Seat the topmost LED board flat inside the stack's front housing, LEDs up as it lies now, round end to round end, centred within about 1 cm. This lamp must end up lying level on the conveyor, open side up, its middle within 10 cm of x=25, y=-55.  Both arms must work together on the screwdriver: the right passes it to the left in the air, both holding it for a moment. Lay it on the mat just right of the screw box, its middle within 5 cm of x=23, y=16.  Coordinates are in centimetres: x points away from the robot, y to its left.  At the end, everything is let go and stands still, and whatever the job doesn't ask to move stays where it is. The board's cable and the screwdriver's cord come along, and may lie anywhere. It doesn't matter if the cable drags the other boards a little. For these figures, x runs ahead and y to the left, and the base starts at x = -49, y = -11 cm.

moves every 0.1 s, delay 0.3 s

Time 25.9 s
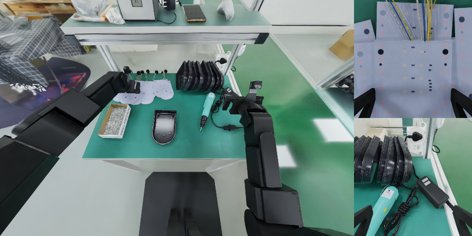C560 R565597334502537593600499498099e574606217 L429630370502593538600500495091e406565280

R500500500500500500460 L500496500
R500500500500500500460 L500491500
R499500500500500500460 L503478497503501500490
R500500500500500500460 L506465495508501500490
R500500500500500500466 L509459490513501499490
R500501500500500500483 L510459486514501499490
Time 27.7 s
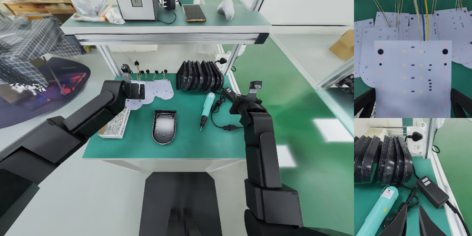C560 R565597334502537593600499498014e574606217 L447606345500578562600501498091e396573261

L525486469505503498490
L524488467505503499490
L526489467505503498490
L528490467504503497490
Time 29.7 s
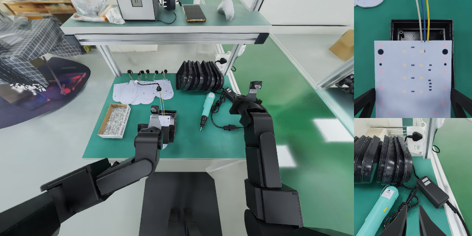C560 R565597334502537593600499498014e574606217 L479615300501581558600502496091e415594246

L499501509499499499490
L498501510499499500490
L498497509
L498493510502499499490
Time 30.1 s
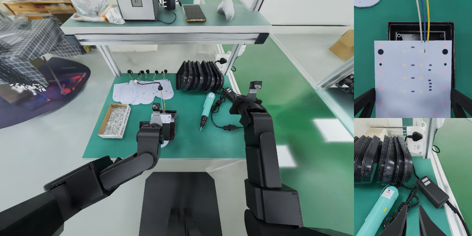C560 R565597334502537593600499498014e574606217 L480617303501583556600502496091e416595247

L498491510503499498490
L498490510503499499490
L497490509503498499490
L497490509503499499490
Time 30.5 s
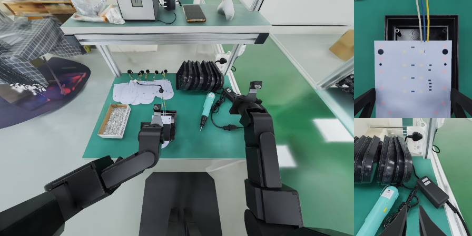C560 R565597334502537593600499498014e574606217 L480619303501584554600502496091e416595247

L498492508503499499490
L499495504
L500497501
hold
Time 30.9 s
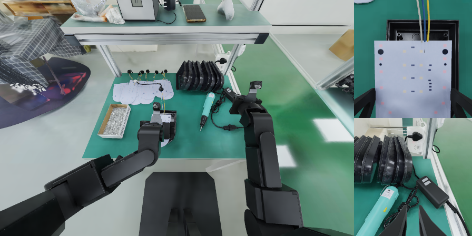C560 R565597334502537593600499498014e574606217 L479617305500583556600502497091e416595248

hold
hold
hold
hold
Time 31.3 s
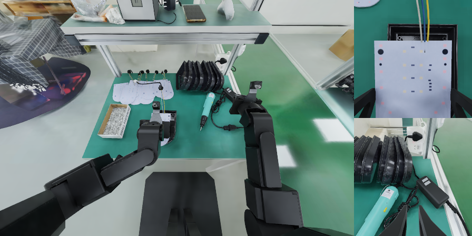C560 R565597334502537593600499498014e574606217 L479617305501583556600501497091e416594248

hold
L502503504499500500490
L504507509497500500490
L506512513495500500490
L506514513495499501490
L504514511495499501490
L504512507496499501490
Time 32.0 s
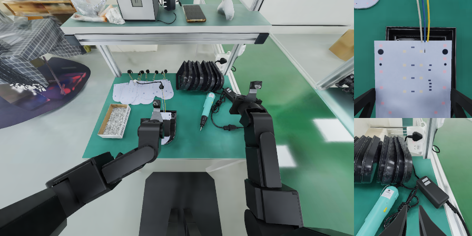C560 R565597334502537593600499498014e574606217 L481617308502584554600500497091e417594250

L501511505
L501511503
L500512501e499498504
L500511499e498497506
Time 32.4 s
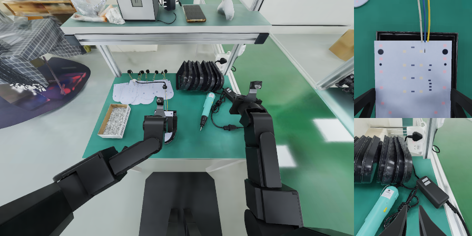C560 R565597334502537593600499498014e574606217 L482621312501586551600501498091e420594253

L500510499
L500512498
L499514496497501501490
L499512495497501501490
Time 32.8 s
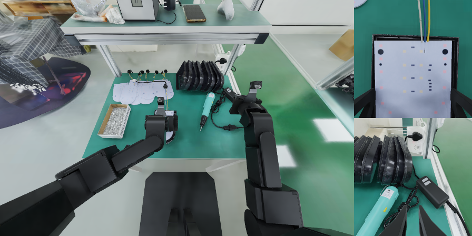C560 R565597334502537593600499498014e574606217 L483622313501585552600499498091e420594254

L498510495
L498509494498500501514
L498509494497500501507
L499510494497501501505
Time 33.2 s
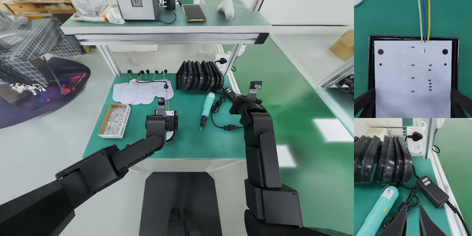C560 R565597334502537593600499498014e574606217 L483623314502585552600499498091e420594254

L499509494
L497507495
L497505497
L498505497
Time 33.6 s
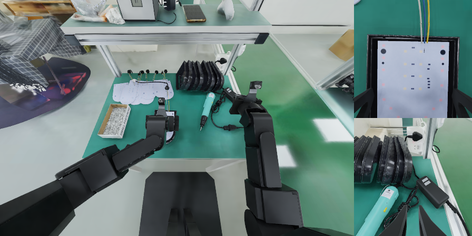C560 R565597334502537593600499498014e574606217 L483624314502586551600499498097e420594254

L499505497
L500503497
L500503497
L500502498
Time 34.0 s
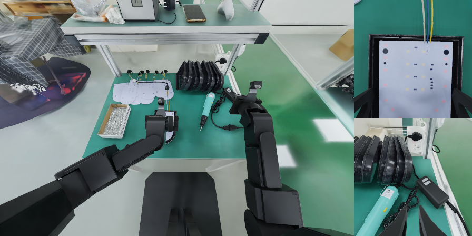C560 R565597334502537593600499498014e574606217 L482624314501586551600500498097e420594254

L501502498
hold
hold
hold
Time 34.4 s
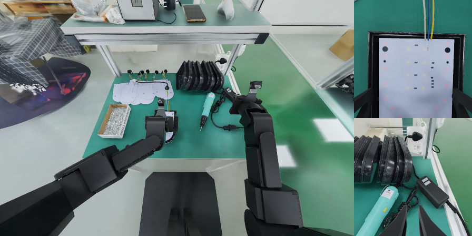C560 R565597334502537593600499498014e574606217 L482625313501586550600500498097e420594254

hold
L501497499
L500495499
L501488499
L500482501
L499475507507500499500
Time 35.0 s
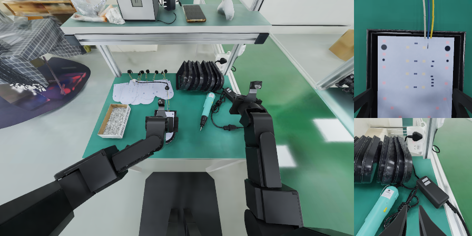C560 R565597334502537593600499498014e574606217 L483625312501587549600500497097e420594254

L497471514511500499500e493490515
L485464518512501499500e480483514
L472457521514502500500
L461457519512501499500
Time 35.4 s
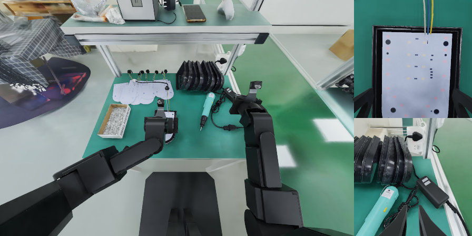C560 R565597334502537593600499498014e574606217 L482621311501586551600500498097e417592254

L457459518510501498500
L455458519511500498500
L455458517511500498500
L456460515510501499500
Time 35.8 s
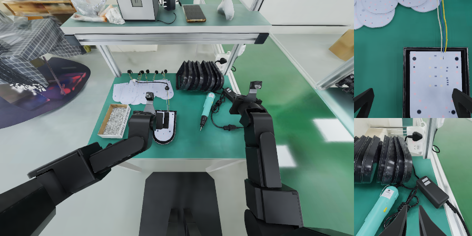C560 R565597334502537593600499498014e574606217 L469610315503579561600501494097e404584254

L455462513509500499500
L454465511509500499500
L455465510509500500500
L470476507506499501500
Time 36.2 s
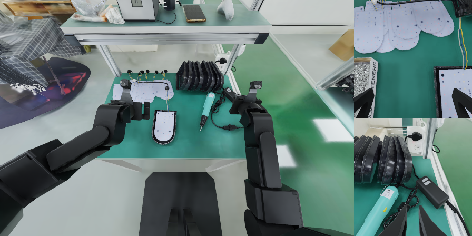C560 R565597334502537593600499498014e574606217 L451597321506573569600500492097e389572248

L489486504504499500500
L504494502
L504495501
L504494502
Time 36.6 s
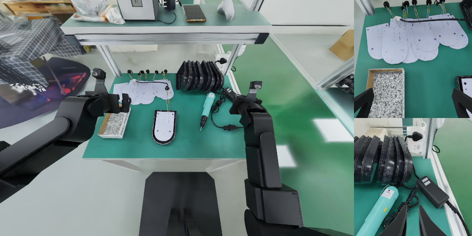C560 R565597334502537593600499498014e574606217 L438590323505568573600502492097e379563241

L504494502
L503496502
L501497501
hold
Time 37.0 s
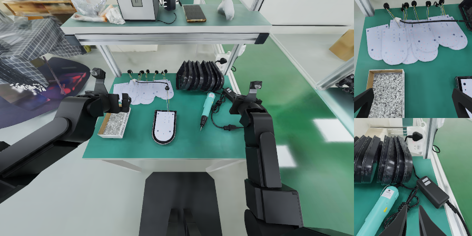C560 R565597334502537593600499498014e574606217 L439589323505567574600501492097e379563241

hold
hold
hold
R497501501e500501501
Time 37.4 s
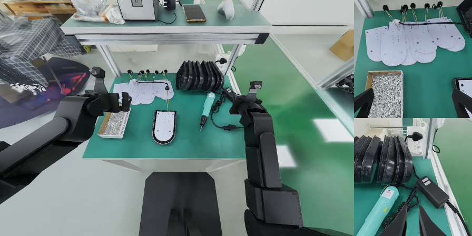C560 R565597334502537593600499498014e574606217 L439588323506567574600501492097e380563241

R490506502498500501500e499501504
R477512503496500502500e497501509
R465518505494500502500e495502513
R453522505492499503500e492502518
R443521504492498503500e489503523
R436519501492498503500e487502526
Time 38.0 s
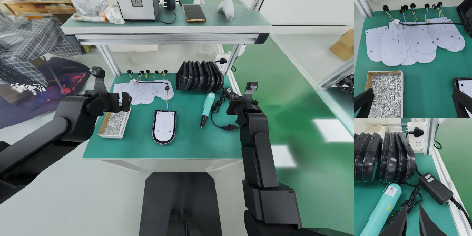C560 R560601333504542591600501495014e573606219 L439588323506567574600500492097e380563241

R433520496492498502500e486502526
R431518491493497500500e485501527
R431516486494497500500e484501527
R435513481495497499500e483500526
